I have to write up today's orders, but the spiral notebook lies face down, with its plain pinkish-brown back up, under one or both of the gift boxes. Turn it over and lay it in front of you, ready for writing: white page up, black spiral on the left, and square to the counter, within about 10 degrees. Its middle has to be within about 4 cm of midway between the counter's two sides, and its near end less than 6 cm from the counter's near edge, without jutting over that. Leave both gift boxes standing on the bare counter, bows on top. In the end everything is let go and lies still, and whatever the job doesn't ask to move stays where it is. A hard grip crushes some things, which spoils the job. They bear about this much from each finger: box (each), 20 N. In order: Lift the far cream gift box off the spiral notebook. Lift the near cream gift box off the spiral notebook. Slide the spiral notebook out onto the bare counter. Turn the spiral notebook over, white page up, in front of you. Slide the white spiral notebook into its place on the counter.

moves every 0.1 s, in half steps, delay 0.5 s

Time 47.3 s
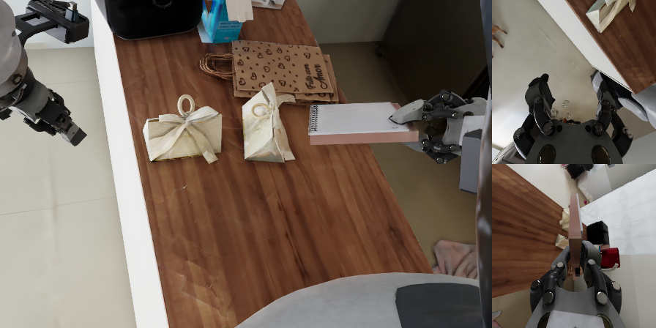C554 R571616357410539520474415545017e677589282 L460636358517593534589500455086e418570265

R486526463504488498490
R483536453508482496490
R477544445508480494490
R479552451508482494490
R481558455508482496490
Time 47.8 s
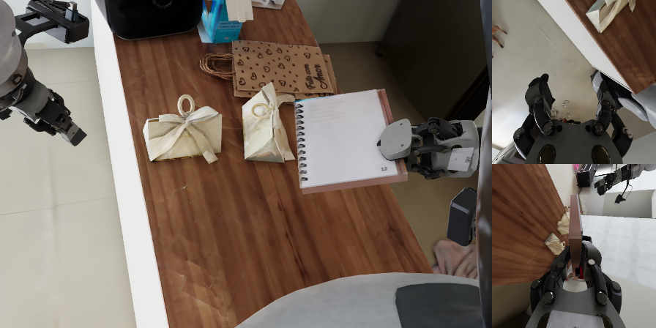C554 R567622348410541513461409515017e677590281 L460636358517593534589500455086e418570265

R486552465506486496490
R489556473504488496490
R491560481504490496490
R495560486502492496490e493510524
R496536492e495512510
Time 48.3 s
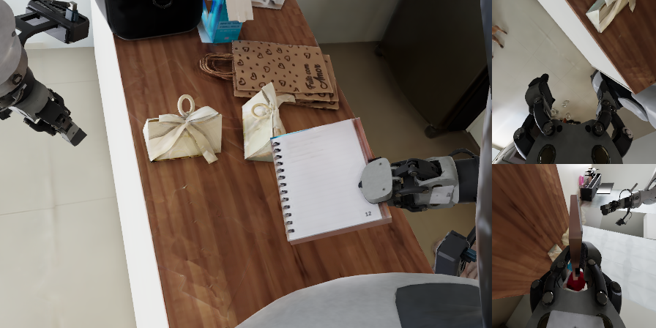C554 R563634337410544503456410500017e677590283 L460636358517593534589500455086e418570265

R498530496500498500490
R498530498502496500490
R498530498502496498490
R498526498
R500520498
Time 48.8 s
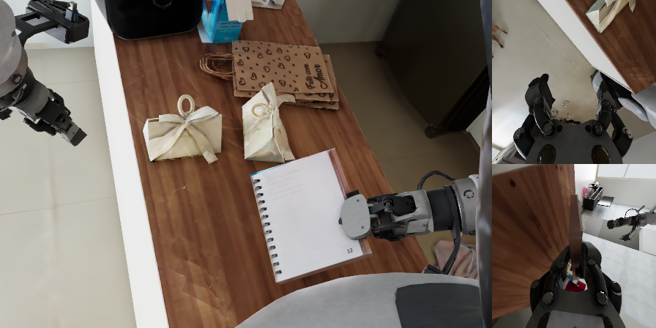C554 R561646332411546497454411493017e675590288 L460636358517593534589500455086e418570265

R500516498500498500490
R500514500
R498514500
R498514500502500498490
R500512498
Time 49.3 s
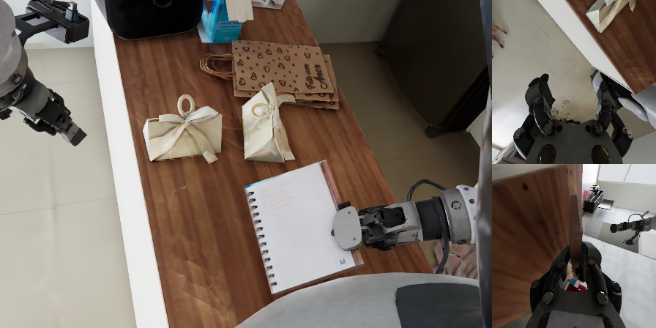C554 R561653332412547496454412490017e674591291 L460636358517593534589500455086e418570265

R500508500
R500504500
hold
hold
hold
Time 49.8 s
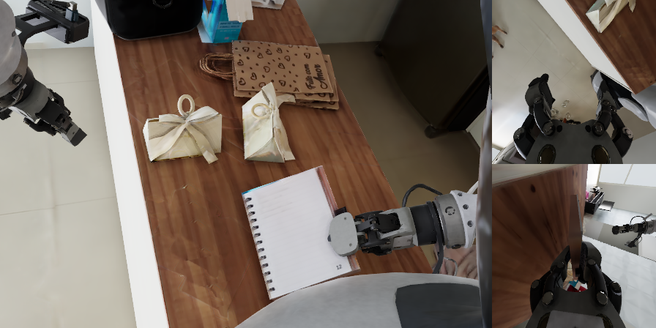C554 R561656331412548495453412488017e674591293 L460636358517593534589500455086e418570265

R502510502500496500490
R504520502498494500490
R506526500496494500490
R506526500496494500490
R504514500498496500514
R502502500498500500511
R502502500498500500517
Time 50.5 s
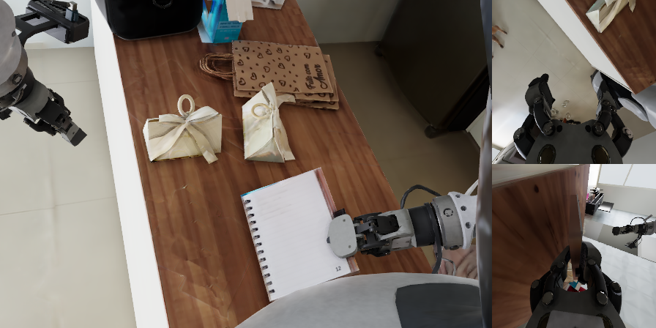C554 R561658332412547493454412487017e673591294 L460636358517593534589500455086e418570265

R506508500500500500509
R510518501500500498511
R512528503500500498506
R516526505500500500507
R520522505
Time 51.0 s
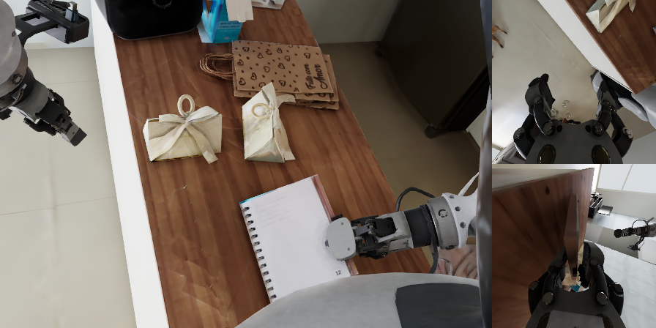C554 R562661332412547490454412488031e672592297 L460636358517593534589500455086e418570265

R526516505
R532510508
R533506510
R531502510
R526500509
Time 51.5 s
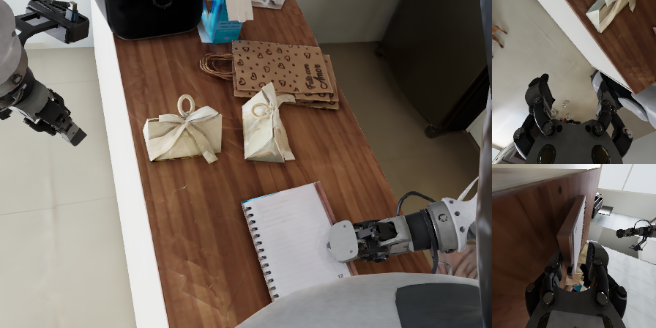C554 R565666333412547490454412487044e672592297 L460636358517593534589500455086e418570265

R516500507
R512500507
R514500505
R516500505
R514500505
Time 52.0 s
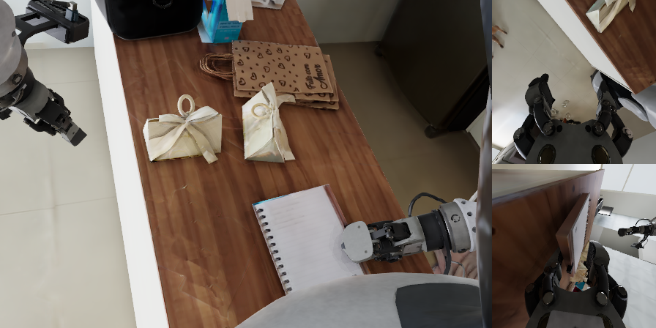C554 R572667334412547490454412487044e673593295 L460636358517593534589500455086e418570265

R514500505
R514500505
R510500505
R504500504
hold
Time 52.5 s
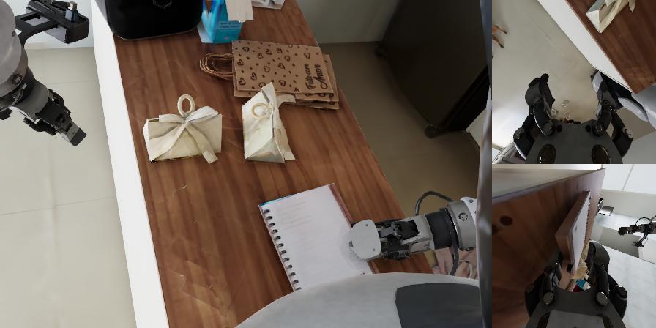C554 R575667335412547490454412487044e673593293 L460636358517593534589500455086e418570265

hold
hold
R528492508
R551486515
R563476526496506500500
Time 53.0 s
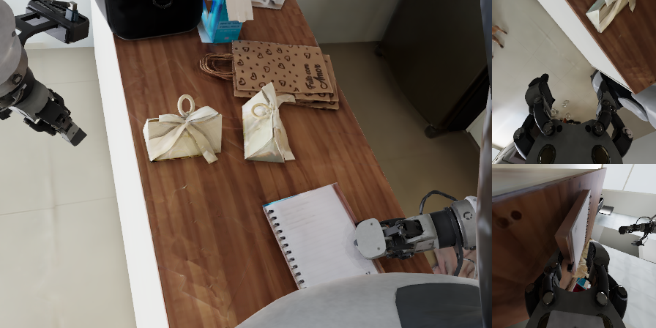C554 R576667336412547490454412487044e674593292 L460636358517593534589500455086e418570265

R562468530494508500500
R562456534490510497500
R560446537484512497500
R558436539482512497500
R560436539482512497500
R534460528492508500500
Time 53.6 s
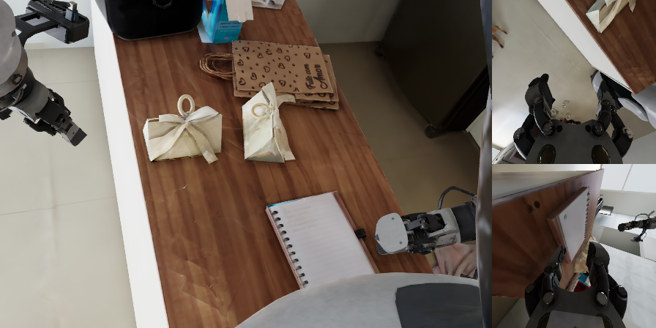C554 R587663338412547489454412491045e675592287 L460636358517593534589500455086e418570265

R511488513
hold
hold
R496506502488512493507
R492512502479522485507
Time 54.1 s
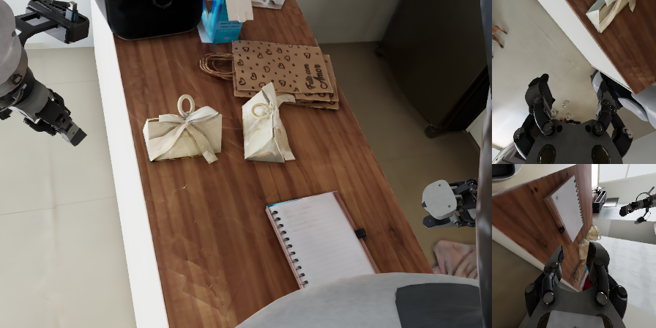C554 R600650346413547489452413508045e677592282 L460636358517593534589500455086e418570265

R488512499477522483510
R486512501479520485506
R486512501479522485509
R486512499477522483506
R484510499477522485510
R484510501477522485507
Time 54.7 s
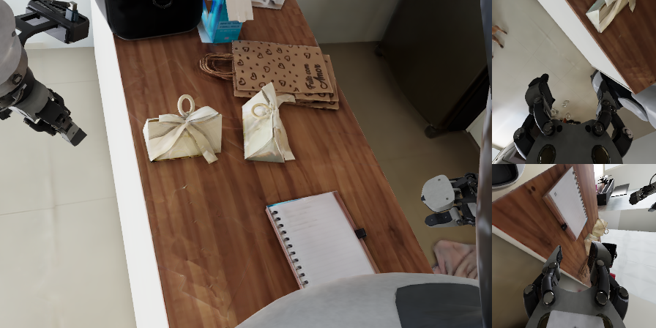C554 R600653347416554494446420526053e677592281 L460636358517593534589500455086e418570265

R484512499477520483509
R484512499477520483506
R484512499477520483509
R486514499477520483507
R484514499477520483510
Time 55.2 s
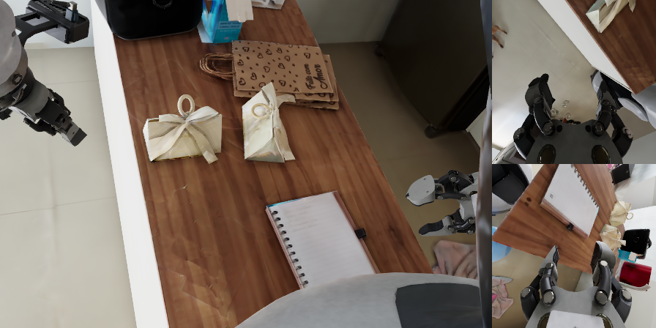C554 R597657347425566498444438555067e677592281 L460636358517593534589500455086e418570265

R484514497477520483507
R484516497477518483509
R484516497477518483506
R484526497477520483507
R484536495477520483500
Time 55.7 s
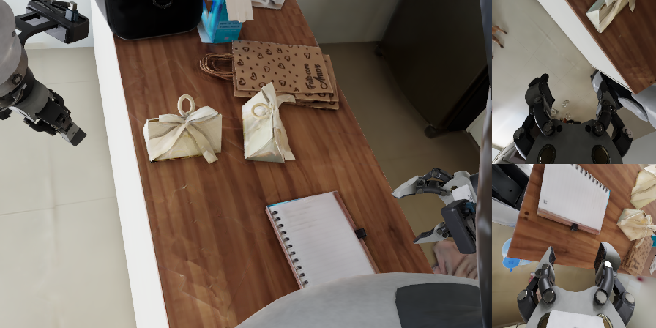C554 R594660347435576497451462578081e676590286 L460636358517593534589500455086e418570265

R482550493477518483500
R480558491477516483500
R477546489485510487500
R471528486492504492500
R465512486
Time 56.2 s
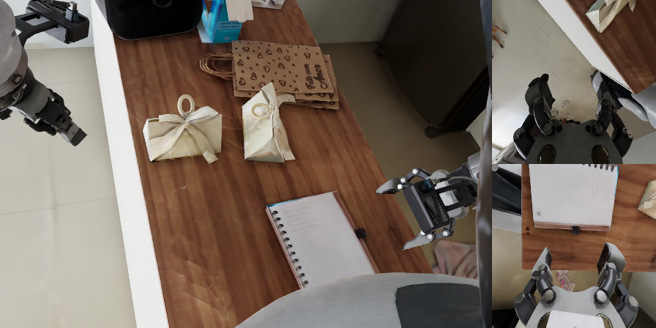C554 R590666347446584491465487593093e672587295 L460636358517593534589500455086e418570265

R461506484
R465504484
R469502484e483486521
R475502487e485486519
R484500491
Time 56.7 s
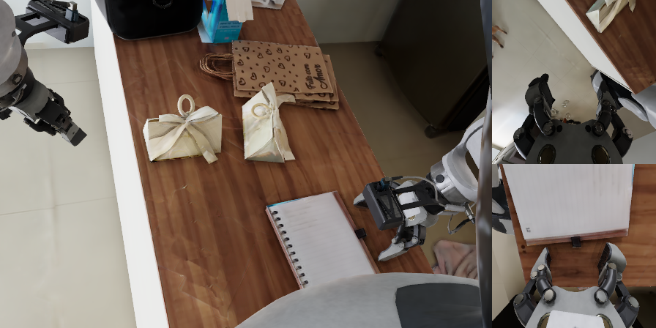C554 R583674346452587487474501597093e666585306 L460636358517593534589500455086e418570265

R488500491
R486502493
R486502493
R486502491
R486502491
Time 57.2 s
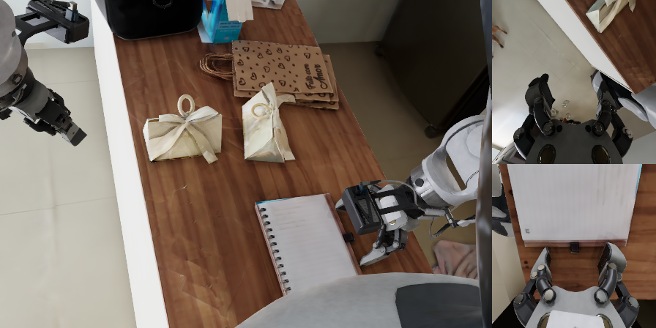C554 R576675344453587486474501596093e663583310 L460636358517593534589500455086e418570265

R486500491
R490500491
R494500494
R496502496
R498502496
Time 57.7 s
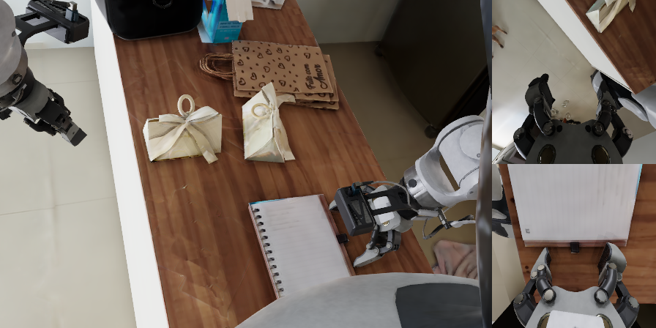C554 R573675343453587486474501597094e662582312 L460636358517593534589500455086e418570265

hold
hold
hold
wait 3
R520482507
R541464514
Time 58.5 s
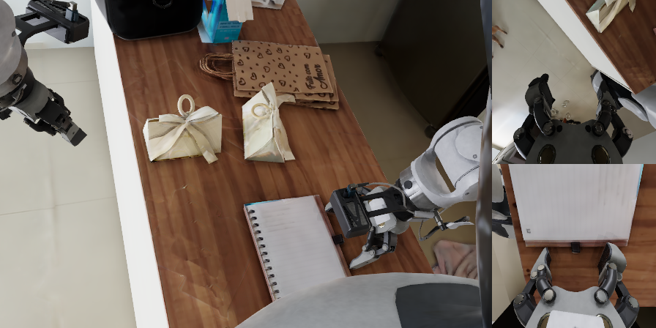C554 R572675342453587486473501596094e662582312 L460636358517593534589500455086e418570265

R558444533
R568434544
R571428550502506502500
R571428550502506502500
R571428550
R575424552
R560448537504502492500e442378499
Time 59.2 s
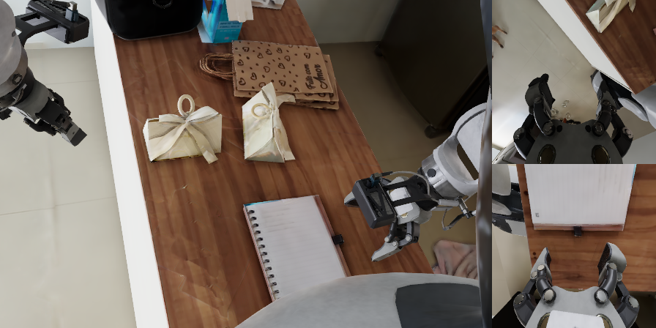C554 R582665345454587484471503596094e664577307 L460636358517593534589500455086e418570265

R537476524504502492500e472444496
R512494509
R504498504
R502496504
R502498504
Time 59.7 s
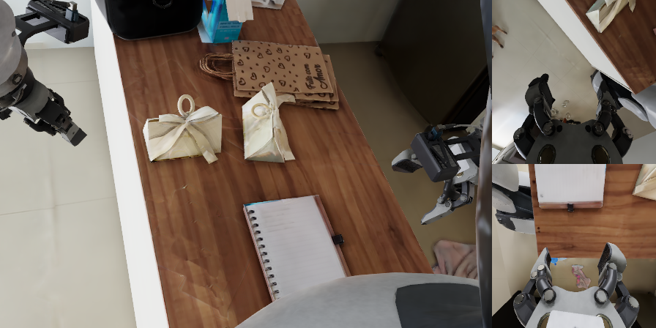C554 R597650354452586484473502596094e662561303 L460636358517593534589500455086e418570265

R500498504
hold
hold
hold
hold
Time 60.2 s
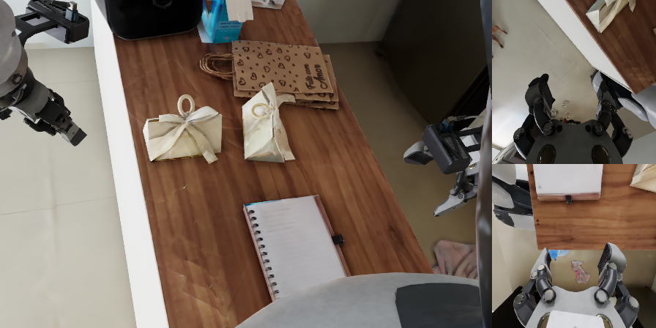C554 R598649355453587485473502596094e659555302 L460636358517593534589500455086e418570265

hold
hold
hold
hold
hold
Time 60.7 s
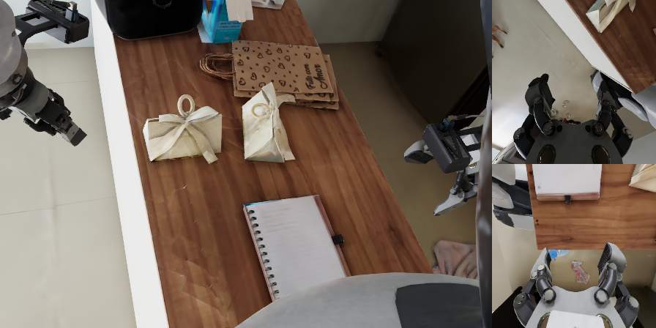C554 R598649355452587485473502596094e659555302 L460636358517593534589500455086e418570265

hold
hold
hold
hold
hold
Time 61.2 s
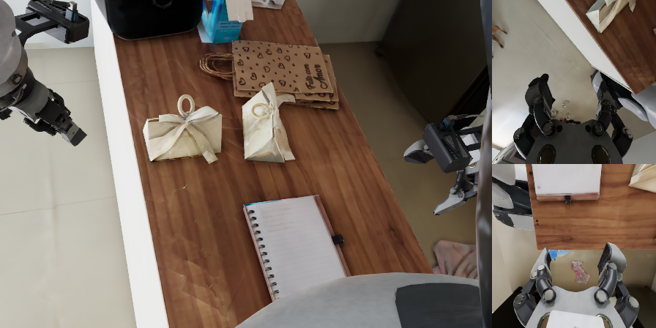C554 R598649355452587485473502596094e659555302 L460636358517593534589500455086e418570265

done
